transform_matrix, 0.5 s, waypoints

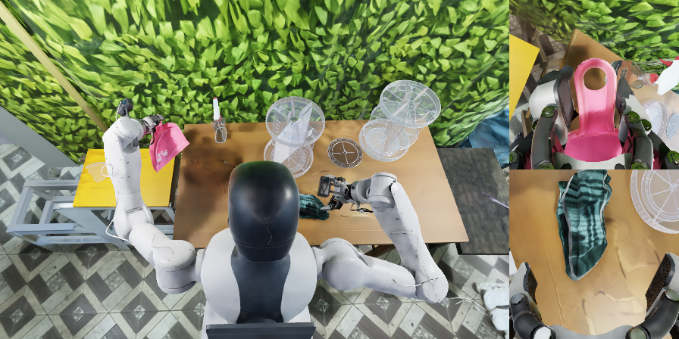R 278 -258 177, 28 59 -76, 95 -26 15, 120. L 581 394 259, 71 -18 -68, 33 -77 55, 41. Camera -137 7 1208, 46 0 -89, -2 -100 -1
right matrix: 0.108 0.954 0.281 0.278 0.768 -0.259 0.585 -0.258 0.631 0.153 -0.761 0.177; gripper: 0.120
left matrix: 0.619 0.327 0.714 0.581 0.614 -0.769 -0.180 0.394 0.490 0.550 -0.677 0.259; gripper: 0.041

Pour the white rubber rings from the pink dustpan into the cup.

right matrix: 0.106 0.954 0.279 0.277 0.770 -0.257 0.584 -0.258 0.629 0.153 -0.762 0.176
left matrix: 0.625 0.318 0.713 0.605 0.609 -0.770 -0.190 0.327 0.489 0.553 -0.675 0.302; gripper: 0.000
